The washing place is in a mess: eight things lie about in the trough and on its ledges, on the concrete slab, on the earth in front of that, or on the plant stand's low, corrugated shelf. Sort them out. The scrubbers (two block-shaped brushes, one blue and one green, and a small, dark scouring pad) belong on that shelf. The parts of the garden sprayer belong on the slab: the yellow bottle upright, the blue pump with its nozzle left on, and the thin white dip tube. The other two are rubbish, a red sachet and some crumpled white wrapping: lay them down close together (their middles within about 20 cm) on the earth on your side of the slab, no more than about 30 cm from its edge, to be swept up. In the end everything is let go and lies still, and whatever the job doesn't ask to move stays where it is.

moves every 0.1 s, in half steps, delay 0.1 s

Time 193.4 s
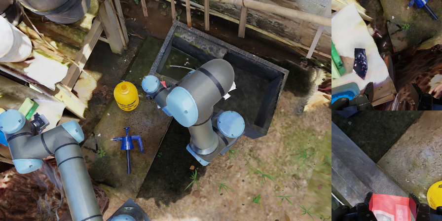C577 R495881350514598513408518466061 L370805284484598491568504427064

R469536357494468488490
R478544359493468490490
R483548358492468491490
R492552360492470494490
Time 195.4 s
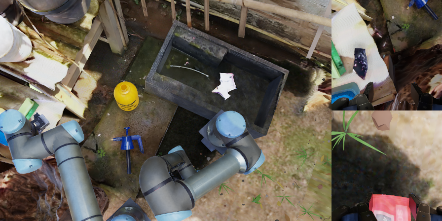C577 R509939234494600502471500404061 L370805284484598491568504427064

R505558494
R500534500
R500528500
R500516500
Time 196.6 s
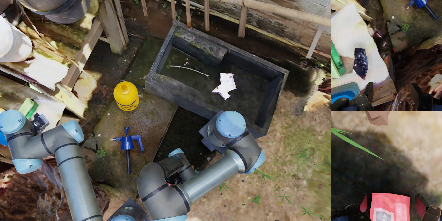C577 R510949233493600502471500404081 L370805284484598491568504427064

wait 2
R502482501
R502464501
R498422503496504499500
R492396507494510498500
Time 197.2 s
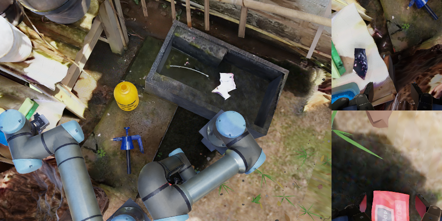C577 R510943233494600502471500404081 L370805284484598491568504427064

R471396533483532492500
R450416557474552488500
R436444577466566482500
R436454580467568481500
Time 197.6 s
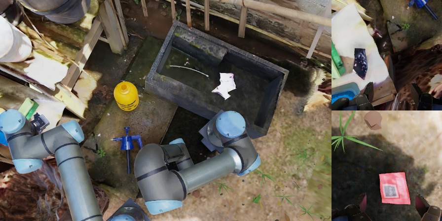C577 R503926242499599489446490417081 L370805284484598491568504427064

R441464586469568475500
R446462589470568473500
R454460595473566470500
R461456603474566468500
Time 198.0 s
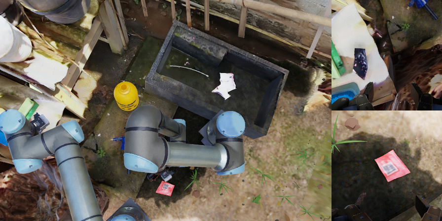C577 R493920258507595469414489450081 L370805284484598491568504427064

R474450613475564467500
R484444615477562468500
R502438621481556469500
R513436624484552468500
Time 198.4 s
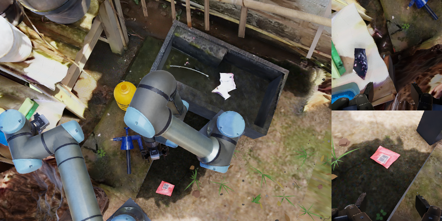C577 R490910279510587452401505488081 L370805284484598491568504427064

R529434626487548470500
R539434626489546474500
R553432624493540480500
R561434622494536481500
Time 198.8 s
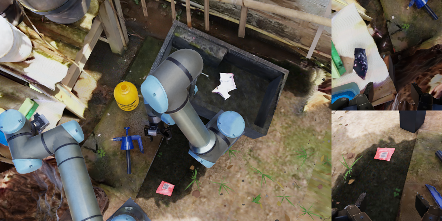C577 R496898302509581442404523516081 L370805284484598491568504427064

R571438620498532483500
R576442619498530486500
R586450616502526491500
R593456613505524494500
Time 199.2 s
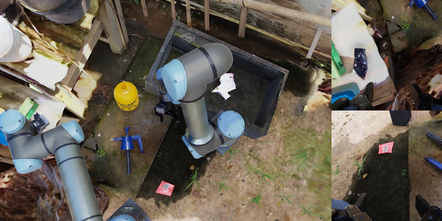C577 R510887324505579439411532534081 L370805284484598491568504427064

R602468611508520496504
R607476607508518499500
R614490602510516503505
R615498600515514504500
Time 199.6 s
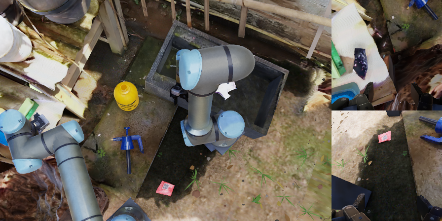C577 R530883344499582443417531546085 L370805284484598491568504427064

R619514595518512506500
R619522591517510508500
R621538585517508510500
R622546583519506511500
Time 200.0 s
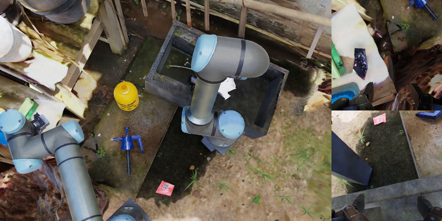C577 R552886361492588453419521555086 L370805284484598491568504427064

R622558578522504511500
R622562578522502511500
R620568574522500511500
R618572573522500514500
